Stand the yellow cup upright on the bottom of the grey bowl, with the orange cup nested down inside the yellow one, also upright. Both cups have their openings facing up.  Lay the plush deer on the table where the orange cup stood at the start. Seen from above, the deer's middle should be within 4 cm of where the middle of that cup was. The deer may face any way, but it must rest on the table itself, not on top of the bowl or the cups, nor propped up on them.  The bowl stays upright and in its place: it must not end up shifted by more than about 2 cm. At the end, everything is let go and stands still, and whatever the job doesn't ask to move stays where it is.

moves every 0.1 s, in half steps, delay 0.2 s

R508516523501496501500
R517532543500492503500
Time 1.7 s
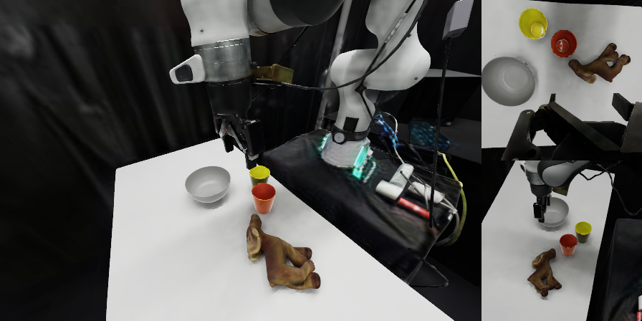C534 R498551325507600499556495417089e585437383

R522546565499488504500
R526552581500488506500
R530548591499488507500
R526526569499492507500
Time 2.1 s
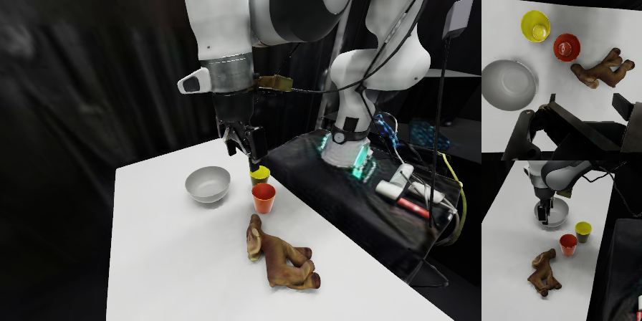C534 R500556328508600499558495418089e585437384

R529522570500492508500
R531522571500490508500
R533530579500488508500
R529524570499490507500
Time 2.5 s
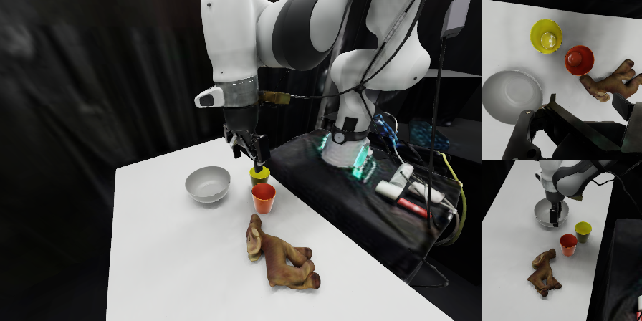C534 R503564338507600499561495421089e585436385

R529528572499490507500
R529530572500490508500
R531536579500490508500
R526528567500492508500
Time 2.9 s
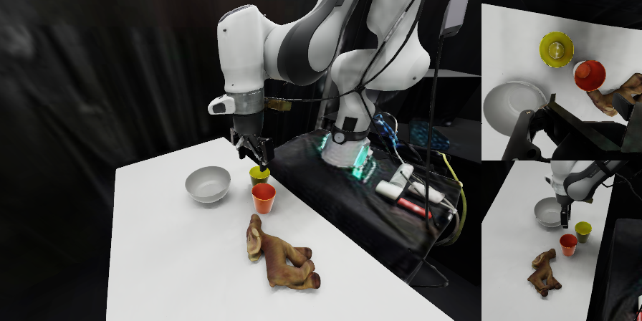C534 R506571347506600500564496423089e587436387

R526526561499490507500
R521520552499490507500
R519518548499490507500
R515516544499492507500
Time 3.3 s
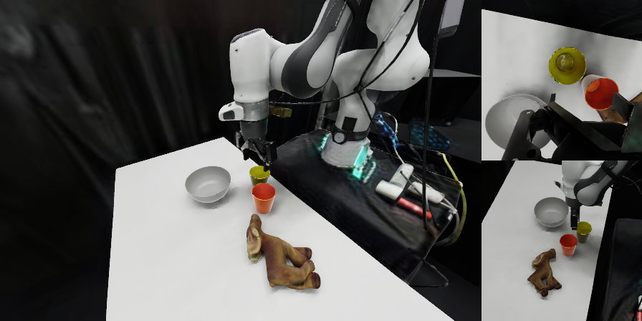C534 R510579356505600500567497426089e586436389

R512514538499492507500
R510512530499492507500
R505510525500492506500
R505510523500492506500
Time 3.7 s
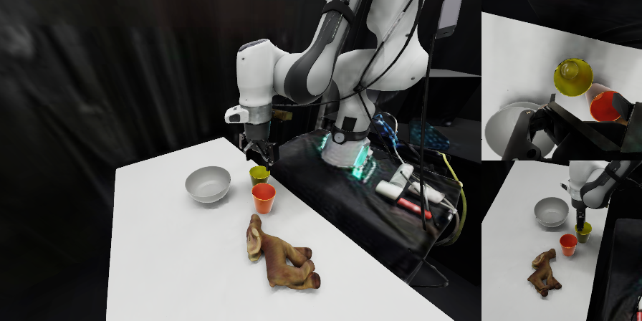C534 R512583361503600500569497428089e586436389

R504512521500494506500
R501514521500494506500
R501514521501494504500
R498512518501494504500
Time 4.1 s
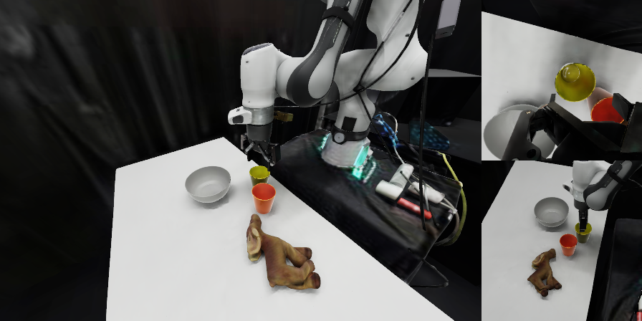C534 R514585363502600499571498430089e586436389

R497508514501496504500
R496506513
R496504513
R496504513
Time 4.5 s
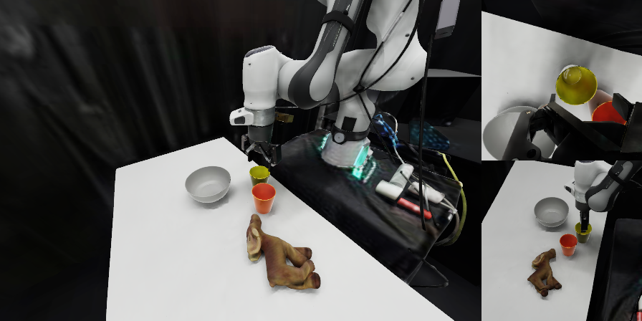C534 R514586364501600500572499431089e586436389

R496504513
R497504511
R499502507
hold
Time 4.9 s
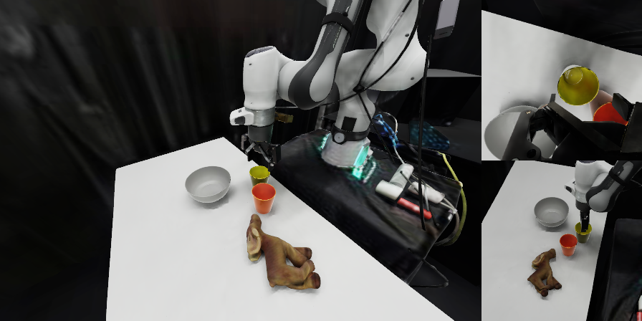C534 R514586365500600500572500431089e586436389

hold
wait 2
R501518501
R503532503
R504534504
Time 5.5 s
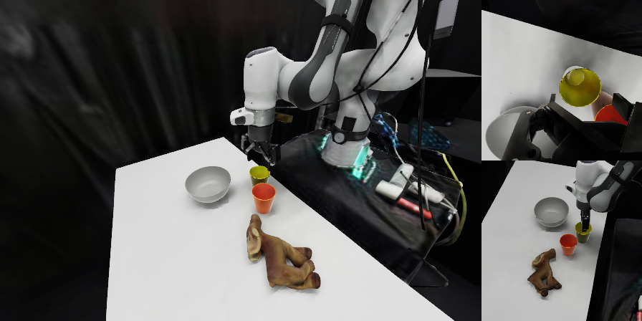C534 R514586366500600500573500431089e586436390

R503540503
R500536503
R499532499
R499528499
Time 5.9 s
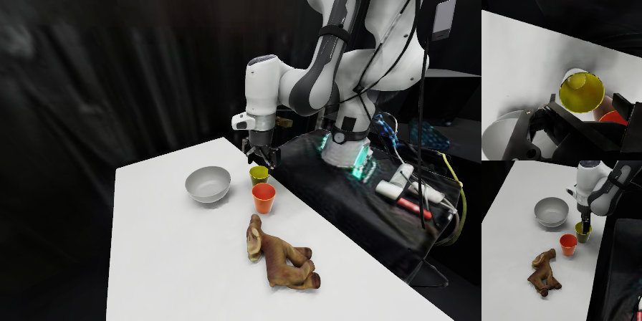C534 R514591366499600500573501432089e582437388

R497524497
R496522496
R494520494
R494520494
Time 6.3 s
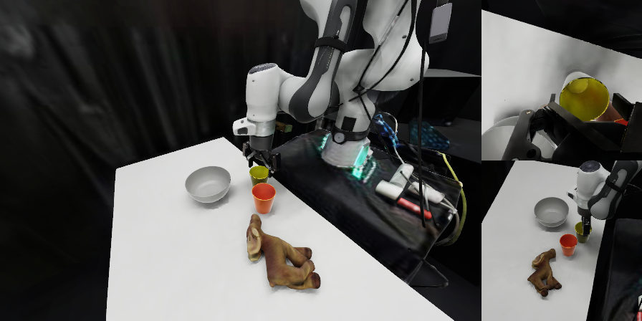C534 R515595367499600501574501432089e578439386

R494514491
R494510491
R493504490
R493502490
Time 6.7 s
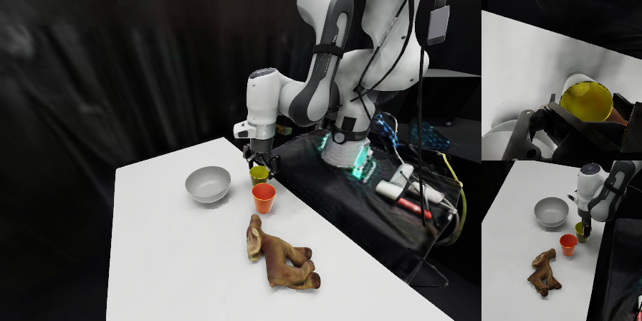C534 R515598367499600501574501432089e575440385

R492500489
R492500489
R493500490
R497502491
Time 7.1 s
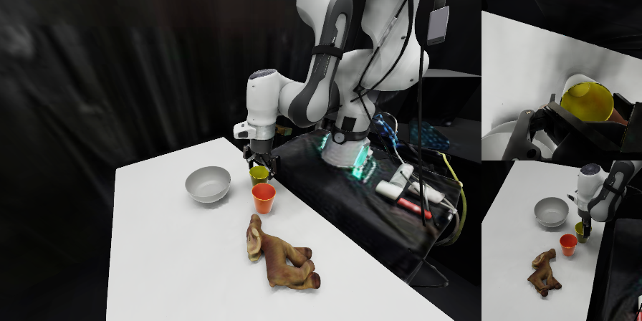C534 R515598367499600501573501432089e575440385

R500502494
hold
hold
hold
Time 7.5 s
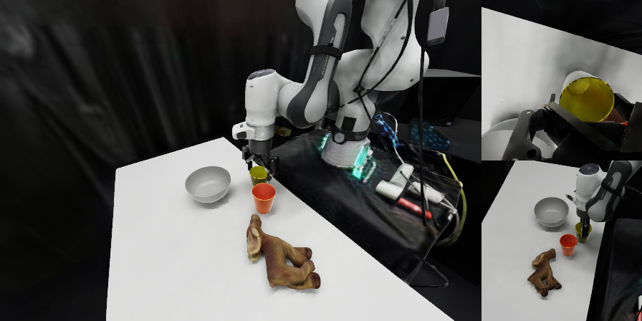C534 R514598366499600500573500431089e574440384

hold
hold
hold
hold
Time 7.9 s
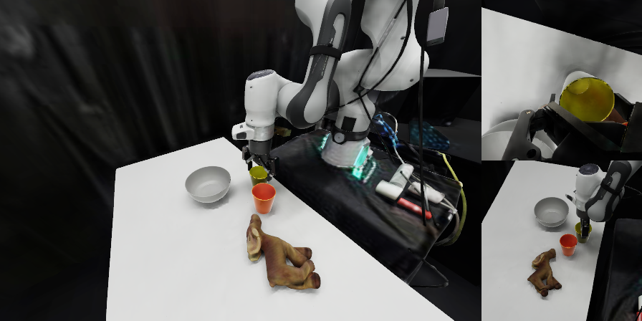C534 R514598366500600500573500431089e574440384

R501498501500498500460
R501498501500498500460
R501496501500500500460
R500496500500500500460
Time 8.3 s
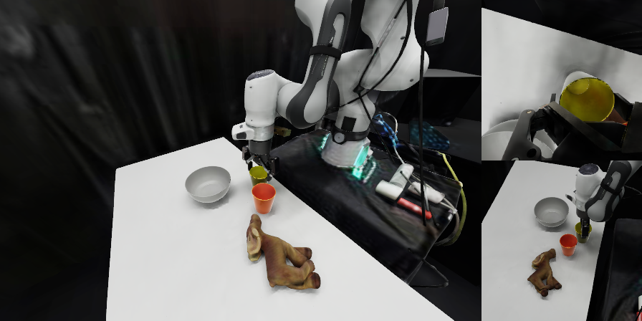C534 R514598366500600500573500431088e574440384

R500472500500500500460
R499450501500500500460
R482414498
R467382498
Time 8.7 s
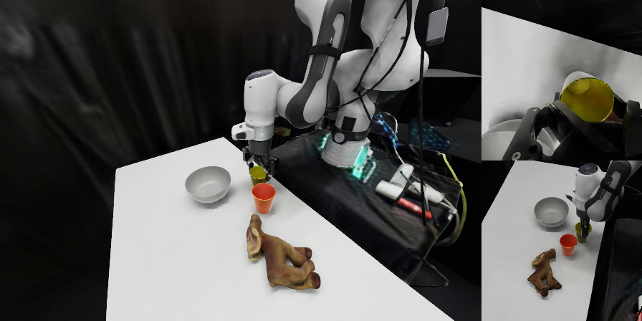C534 R514598366501600500573500432078e575440384

R436372498
R414376501
R404406502
R401438505
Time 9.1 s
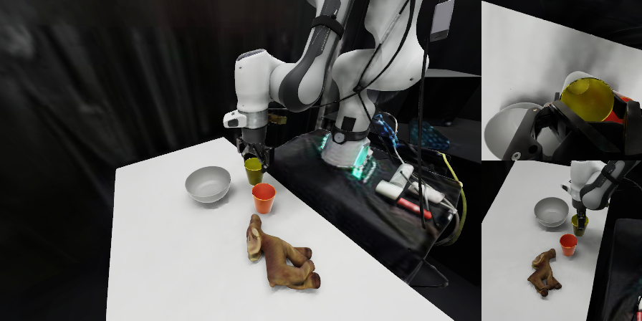C534 R508585364502600499573498432078e582437388

R405466506
R402490504
R395508502
R394518501
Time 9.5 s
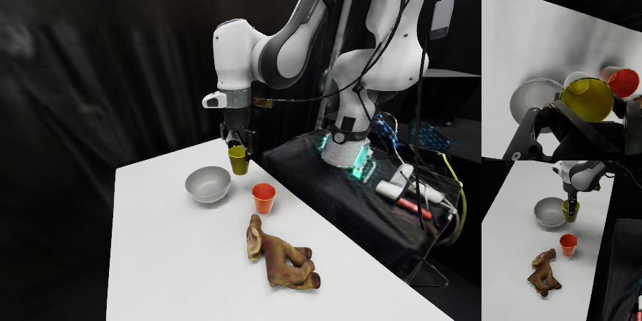C534 R496573363500600498573499431078e584436390

R391532498
R393540496
R395546496
R407564496
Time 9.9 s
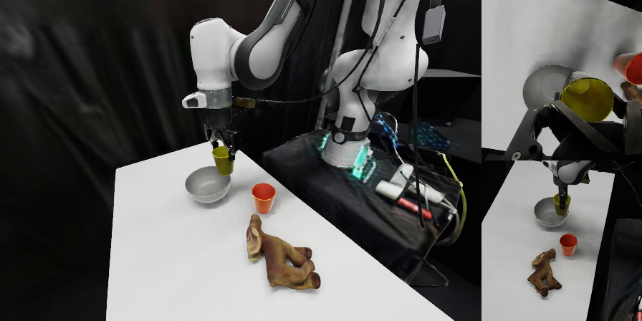C534 R482573363499600499573500432078e574440386

R421576497
R435582497
R451564498
R463558497
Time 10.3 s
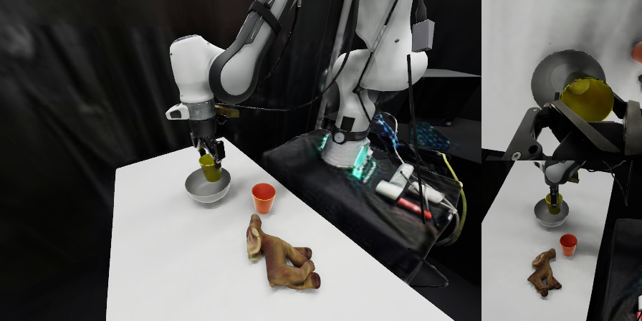C534 R471579362500600499573499432078e564446383

R475550497
R480544497
R484542498
R486536497
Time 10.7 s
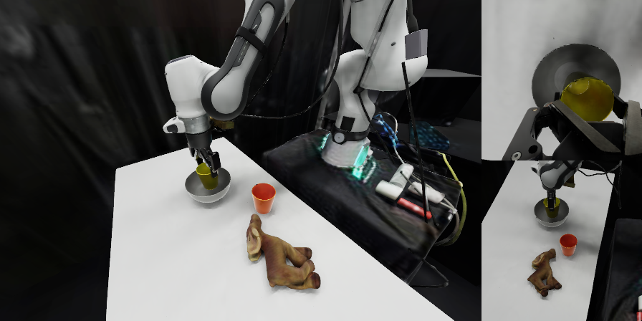C534 R467588362502600500573499432078e556451380

R486528497
R484526496
R484524496
R486526497
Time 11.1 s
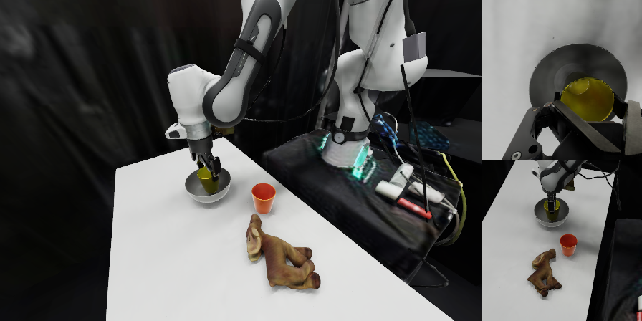C534 R467593362502600500573499432078e554453379

R486528497
R486526497
R484520498
R484516498
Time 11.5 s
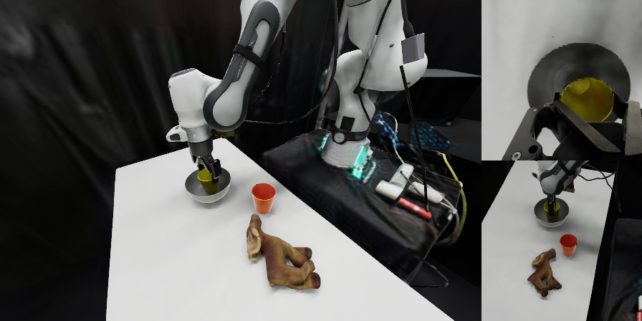C534 R467595362502600500573499432078e553454379

R486510497
R486510497
R486508497
R486508497
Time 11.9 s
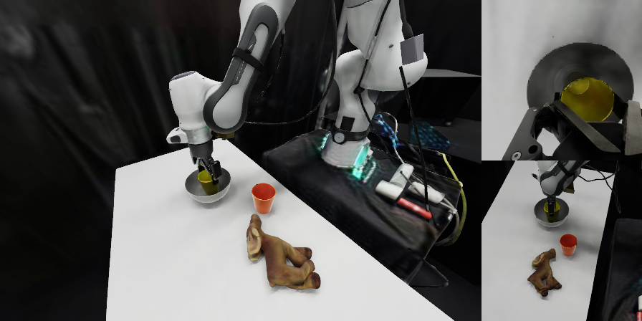C534 R467596362502600500573499432078e552455378

R489508497
R493508499
R496506499
hold
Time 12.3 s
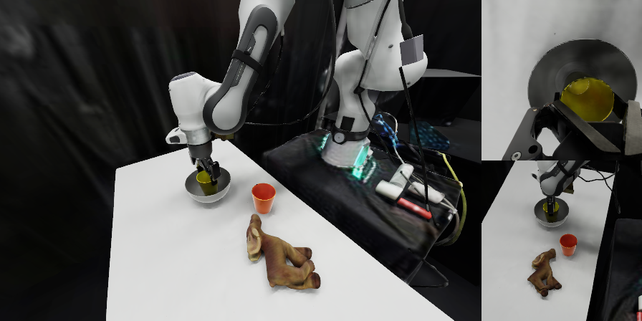C534 R466596362501600500573500432078e551456378

hold
hold
hold
R503502500500500500514
R503500500500500500511
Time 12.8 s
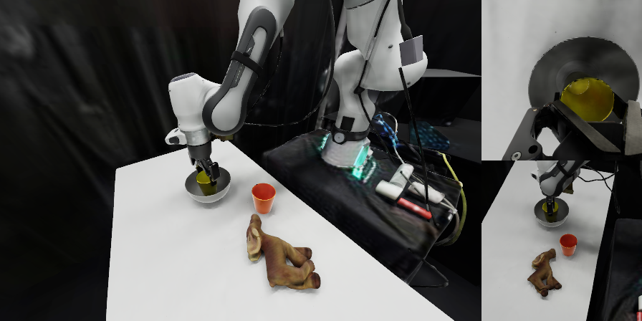C534 R465597362500600500573500432078e551456378

R503500500500500500511
R503500500500500500507
R501472501
R500444500
